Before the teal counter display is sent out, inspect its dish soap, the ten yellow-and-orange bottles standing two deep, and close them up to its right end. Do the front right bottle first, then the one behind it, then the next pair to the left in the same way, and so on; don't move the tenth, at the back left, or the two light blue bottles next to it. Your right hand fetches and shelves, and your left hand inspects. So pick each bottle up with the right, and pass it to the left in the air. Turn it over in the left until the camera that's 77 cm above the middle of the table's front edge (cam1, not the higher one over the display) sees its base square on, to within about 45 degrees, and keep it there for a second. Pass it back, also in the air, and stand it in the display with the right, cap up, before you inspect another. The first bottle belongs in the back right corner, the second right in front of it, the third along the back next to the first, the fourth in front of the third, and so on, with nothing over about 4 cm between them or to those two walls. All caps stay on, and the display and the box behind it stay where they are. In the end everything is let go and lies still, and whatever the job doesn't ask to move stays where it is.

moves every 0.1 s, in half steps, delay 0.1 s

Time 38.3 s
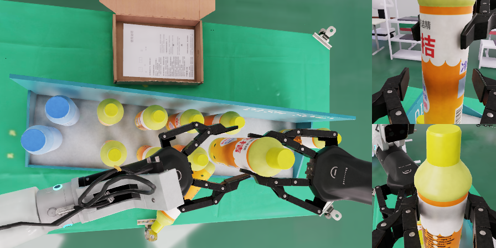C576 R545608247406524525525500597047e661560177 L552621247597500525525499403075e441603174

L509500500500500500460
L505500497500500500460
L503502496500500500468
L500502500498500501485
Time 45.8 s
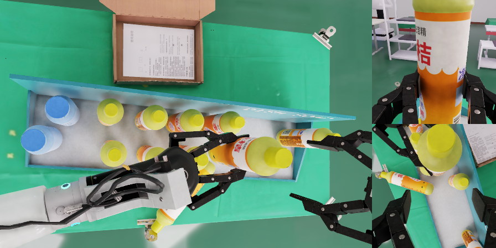C576 R560601241464592514536500593072e631509190 L554621247597500524524499403045e443605174

R446538518
R446524518
R453516517
R470510511
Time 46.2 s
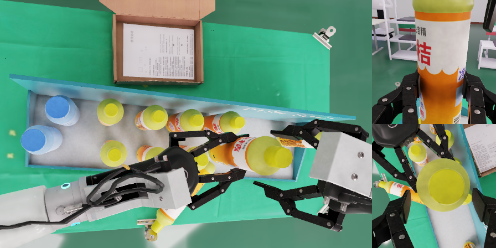C576 R550607245464592514536500593072e625511195 L554621247597500525525499403045e443605174

R484506504e487512515
R495500503499500498460e496510509
R498502501499500498460
R499502498500500500472
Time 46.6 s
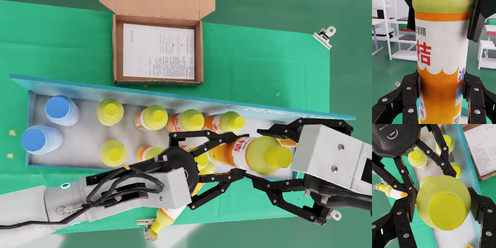C576 R548608246465593513536500593056e622512198 L554621247597500525525499403045e443605174

R499500498500500500483
R499500498500500500484
R499500498500498500484
hold
L499500498500500500532
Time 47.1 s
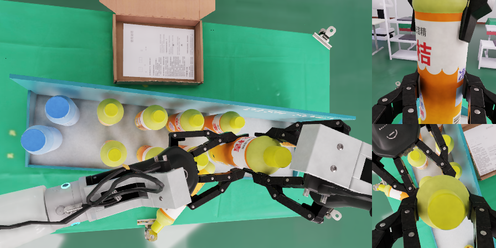C576 R548608246465593513536500593049e622512198 L554621247597500525525499403045e443605174

L499500498500500500532
L490504498499500503523
R496496504 L481514494500500504507
R516498501 L456510488
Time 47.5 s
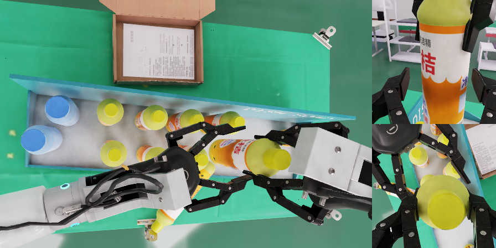C576 R548609245465593513535501594048e622512198 L553619247597499524524499403075e442605174

R537500497 L433510486
R541500497501504502490 L437512489
R550500497 L448488490
R562502494 L452464488
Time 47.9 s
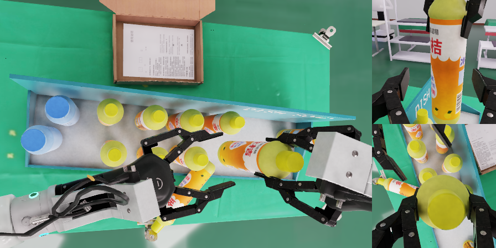C576 R554609244465593513535501594048e627513195 L543618244597499524524499403075e438602172

R571504494 L446456491
R572504491500504500490 L464482495
R573504490 L484502499
R575506489 L496510500
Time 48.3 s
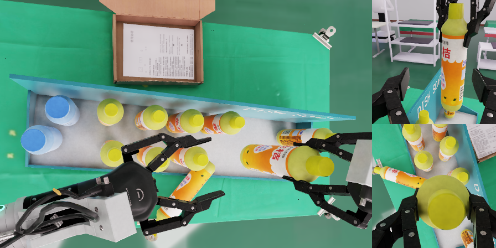C576 R567611242465593513536500593048e637516191 L536611243597499524524500403075e433598169

R547502497 L496512500
R547504495501506502490 L496510500
R558508491 L497510499
R575514489 L497508499
